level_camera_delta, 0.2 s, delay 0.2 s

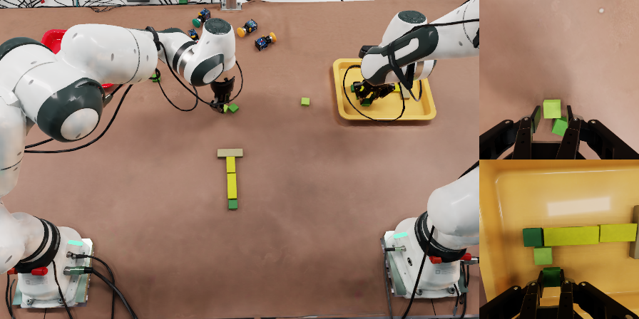R 431 989 667, 0 100 -5, 100 0 -3, 27. L -67 991 653, -1 100 0, 42 1 91, 44. Camera 1016, -1 91 41, 100 1 0

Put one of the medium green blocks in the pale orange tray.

R502502503500500500473 L499508498498499500499
